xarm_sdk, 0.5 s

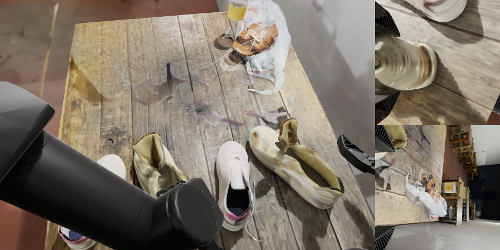R 368 -350 201, 93 22 -31, 23 -97 -1, 108. L 261 77 51, 16 6 -98, -37 93 0, 86. Camera 159 77 714, 46 -7 -89, -15 -99 0
right.set_servo_cartesian([368.2, -349.8, 201.0, -178.6, -72.0, 11.9])
right.set_gripper_position(850)
left.set_servo_cartesian([261.2, 76.6, 51.3, -179.8, 10.1, -158.1])
left.set_gripper_position(677)

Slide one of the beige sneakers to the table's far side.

left.set_servo_cartesian([264.9, 78.3, 56.8, -179.9, 10.1, -158.2])
left.set_gripper_position(538)
